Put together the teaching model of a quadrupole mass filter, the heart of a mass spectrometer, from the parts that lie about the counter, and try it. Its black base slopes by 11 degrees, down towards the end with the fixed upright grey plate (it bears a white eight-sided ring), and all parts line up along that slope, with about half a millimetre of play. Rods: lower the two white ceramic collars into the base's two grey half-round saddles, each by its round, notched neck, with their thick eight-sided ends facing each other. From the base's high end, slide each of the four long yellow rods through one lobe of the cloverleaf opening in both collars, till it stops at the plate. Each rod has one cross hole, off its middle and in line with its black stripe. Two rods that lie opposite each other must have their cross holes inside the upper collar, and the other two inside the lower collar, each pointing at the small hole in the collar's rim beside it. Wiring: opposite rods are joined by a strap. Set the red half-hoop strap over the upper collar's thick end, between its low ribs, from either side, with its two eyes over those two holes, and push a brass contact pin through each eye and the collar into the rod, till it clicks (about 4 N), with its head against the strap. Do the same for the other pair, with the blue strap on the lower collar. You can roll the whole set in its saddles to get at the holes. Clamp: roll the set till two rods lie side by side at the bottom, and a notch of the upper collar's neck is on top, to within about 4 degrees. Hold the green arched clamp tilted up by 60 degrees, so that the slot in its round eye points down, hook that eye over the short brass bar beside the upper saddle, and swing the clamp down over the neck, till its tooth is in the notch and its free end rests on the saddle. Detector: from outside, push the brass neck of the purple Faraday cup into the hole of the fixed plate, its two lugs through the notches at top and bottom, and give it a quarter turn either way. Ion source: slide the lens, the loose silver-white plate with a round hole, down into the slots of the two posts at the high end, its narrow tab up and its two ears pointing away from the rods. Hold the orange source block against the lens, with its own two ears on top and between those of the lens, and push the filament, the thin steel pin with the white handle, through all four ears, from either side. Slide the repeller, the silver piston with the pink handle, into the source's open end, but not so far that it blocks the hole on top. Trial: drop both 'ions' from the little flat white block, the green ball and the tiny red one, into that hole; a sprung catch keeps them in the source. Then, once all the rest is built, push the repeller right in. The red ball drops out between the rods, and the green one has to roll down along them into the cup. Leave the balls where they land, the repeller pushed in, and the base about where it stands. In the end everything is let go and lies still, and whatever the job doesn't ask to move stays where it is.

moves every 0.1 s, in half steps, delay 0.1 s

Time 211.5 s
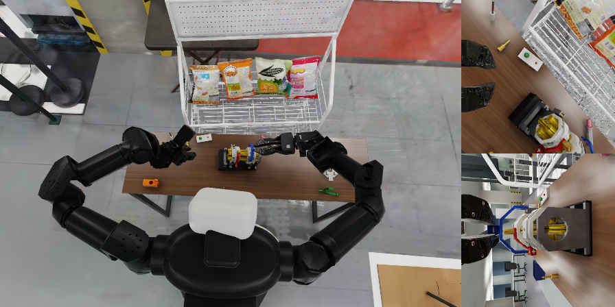C570 R523786360406533499501499400013e606719293 L456787358525589538570510430020e374710293

R498510499
R498514499
R498510499
R498508500
